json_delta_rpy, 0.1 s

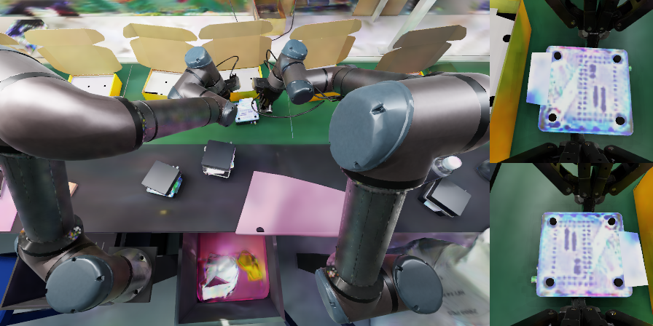R 632 -62 10, -4 30 -95, 99 13 0, 0. L 628 62 8, 4 -29 -96, -99 -15 1, 0. Camera 72 5 750, 39 0 -92, 0 -100 0

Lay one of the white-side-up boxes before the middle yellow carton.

{"right": {"position": {"x": -1.1, "y": -0.3, "z": 4.0}}, "left": {"position": {"x": -1.8, "y": 1.5, "z": 4.1}}}
